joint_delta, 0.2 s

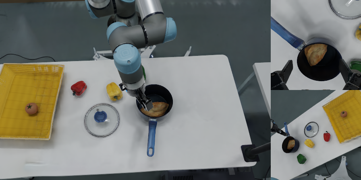R joints 134 -108 -90 -68 96 68, 519 360 203, -2 13 -99, -40 -91 -11, 88. Camera 827 512 1011, -39 -21 -90, -47 88 -1

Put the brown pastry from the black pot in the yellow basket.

R511499487512494542500
